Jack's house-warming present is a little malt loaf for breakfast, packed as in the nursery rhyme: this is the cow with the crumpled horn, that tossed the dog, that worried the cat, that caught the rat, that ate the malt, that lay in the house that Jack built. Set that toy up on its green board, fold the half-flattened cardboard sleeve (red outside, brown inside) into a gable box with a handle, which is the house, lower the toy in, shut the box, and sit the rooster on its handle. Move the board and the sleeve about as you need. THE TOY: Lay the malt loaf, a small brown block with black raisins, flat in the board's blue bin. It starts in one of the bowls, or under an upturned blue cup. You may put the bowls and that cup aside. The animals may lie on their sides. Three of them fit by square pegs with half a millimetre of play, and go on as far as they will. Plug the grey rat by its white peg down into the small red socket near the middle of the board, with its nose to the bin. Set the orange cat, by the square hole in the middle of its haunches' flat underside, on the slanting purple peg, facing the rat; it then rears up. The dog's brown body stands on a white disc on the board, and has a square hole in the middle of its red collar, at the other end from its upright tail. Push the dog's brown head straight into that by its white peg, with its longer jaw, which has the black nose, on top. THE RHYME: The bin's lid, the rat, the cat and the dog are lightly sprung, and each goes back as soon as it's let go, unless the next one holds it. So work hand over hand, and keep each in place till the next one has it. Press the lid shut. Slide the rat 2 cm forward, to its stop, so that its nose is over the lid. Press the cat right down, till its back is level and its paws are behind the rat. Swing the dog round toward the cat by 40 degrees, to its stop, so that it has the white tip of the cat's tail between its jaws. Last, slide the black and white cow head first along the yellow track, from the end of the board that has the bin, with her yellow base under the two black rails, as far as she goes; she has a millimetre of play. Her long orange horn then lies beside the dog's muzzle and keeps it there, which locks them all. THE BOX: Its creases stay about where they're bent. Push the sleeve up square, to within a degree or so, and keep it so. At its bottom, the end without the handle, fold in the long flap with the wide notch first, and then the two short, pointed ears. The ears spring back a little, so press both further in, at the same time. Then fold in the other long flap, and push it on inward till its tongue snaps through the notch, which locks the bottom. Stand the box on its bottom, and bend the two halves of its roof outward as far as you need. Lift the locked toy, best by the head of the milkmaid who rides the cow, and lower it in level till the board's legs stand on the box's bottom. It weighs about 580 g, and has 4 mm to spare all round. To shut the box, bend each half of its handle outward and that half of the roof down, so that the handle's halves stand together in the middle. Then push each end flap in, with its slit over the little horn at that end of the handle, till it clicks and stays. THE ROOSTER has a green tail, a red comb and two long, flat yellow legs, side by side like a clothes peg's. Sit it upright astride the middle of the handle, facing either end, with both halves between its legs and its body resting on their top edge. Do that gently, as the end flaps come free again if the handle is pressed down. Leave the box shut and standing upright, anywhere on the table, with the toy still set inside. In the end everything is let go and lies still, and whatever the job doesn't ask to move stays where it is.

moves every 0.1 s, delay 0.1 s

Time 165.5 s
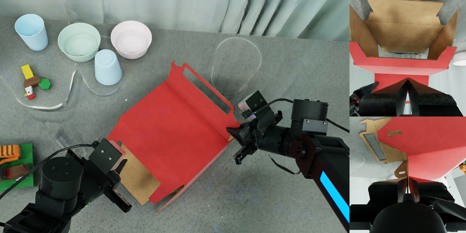C566 R545677319437565542431478431003 L489671302562554557431502573000

R506501505502502497499 L517518514508505496500
R506501505502502497499 L524507525509502496500
R506501505502502497499 L525499528510501496500
R506501505502502497499 L520503523509501496500
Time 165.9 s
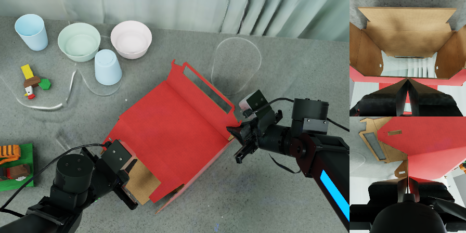C566 R545677319437565543431479431003 L493683304564555554434503575000

R504501503 L517504520508500496500
R502501501 L518503519507500496500
L519496521506500496500
L521491522506501496500
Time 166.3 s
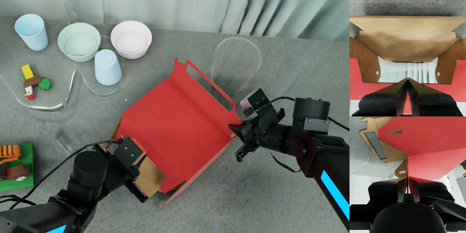C566 R547677320439565545430481431003 L499691309564554555434502575000

L515485518507500496500
R499501498 L510483511507500496500
R498501498 L507481509507501495500
R498501498 L507481509507501495500
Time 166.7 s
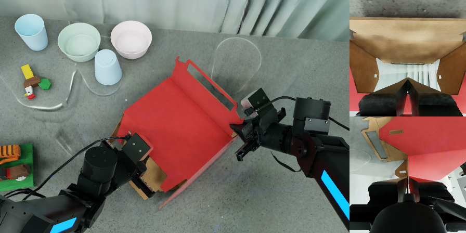C566 R547677321440566545429482432003 L501693311563554555434502575000

R498501498 L507481509507501495500
R498501498 L507481509507501495500
R498501498 L506483508506501496500
R497500497 L505487506504501497500
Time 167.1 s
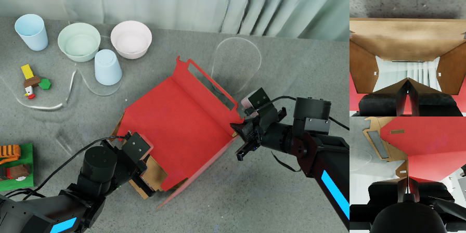C566 R548677321441566546429484432003 L501691313565551556434501575000

R496500497 L504490504503501498500
R496500497 L502493502
R497499498 L501497501
R498499499
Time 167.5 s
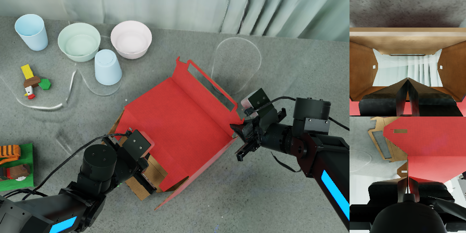C566 R547677321440566546429482432003 L502688313566549557435500576000

R498499500
R498499500
R498499500
hold
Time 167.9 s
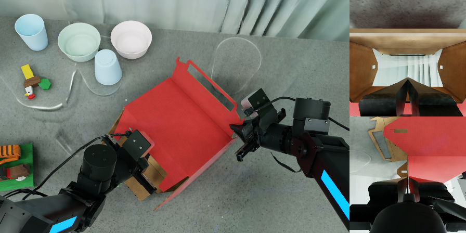C566 R547677320440566545429481432003 L502688313566549557435500576000

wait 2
L487496494500500501500
L474493487499500502500
R502499502 L474495488
R507501504501502498499 L472498500497500504500
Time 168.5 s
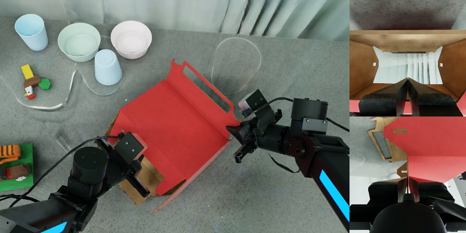C566 R545677319437565543432479430003 L496684311566548558434499575000

R507501504501502498499 L470500509494501507500
R506500504 L464499514493500509500
R503499503 L476503506494500507500
R502499502 L477513502493501505500
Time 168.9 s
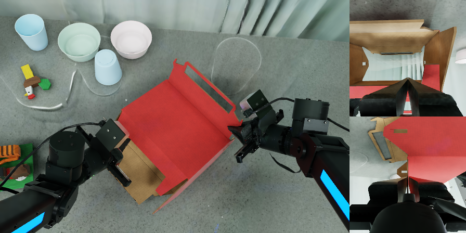C566 R546677319438565543431480431003 L486681317562554558433497575000

R502499502 L472521503492502505500
R502499502 L463526506491501506500
R502499501 L471524502492499506500
L474528499492499505500
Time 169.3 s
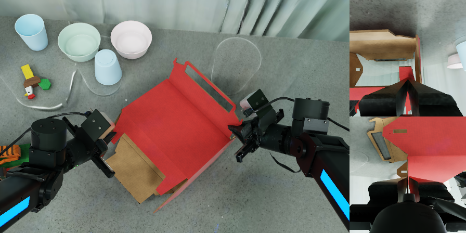C566 R546677320438565544430480431003 L477684321560558555435497576000

L477534497492501503500
L474537497492501503500
L486538501493501502500
L501538505494501501500
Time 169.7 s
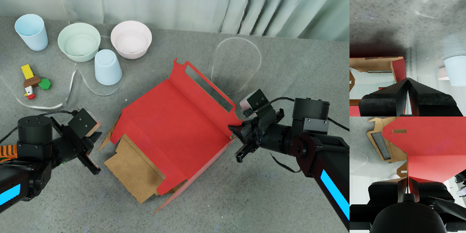C566 R546677320438565544430481431003 L468694324558563552434498575000

L514532500495501501500
L520524495496500501500
L521515489496500500500
L520512483496499500500
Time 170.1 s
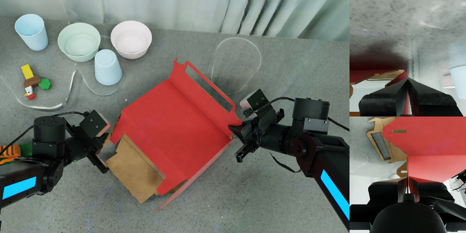C566 R547677320439566544430481431003 L476700325558563551436498577000

L520511483495499500500
L521509486495499500500
L516507489496500500500
L514507492496500500500
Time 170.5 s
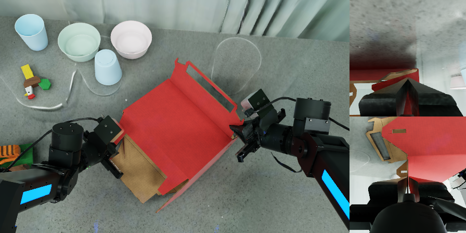C566 R547677320439566544430481431003 L483701322558564551435498576000

L514507495496500500500
R498500500 L514507496496500500500
R496500498 L511508494496501500500
R494501497 L510508494496502500500
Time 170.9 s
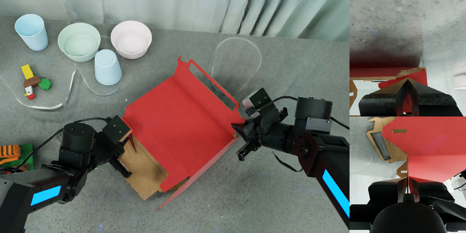C566 R548677321441566546429483432003 L486701323556564552433498575000

R494500496 L510507496496502499500
R494500496 L511506497497502499500
R494500496 L512505497497502499500
R495500497 L513505498498502499500
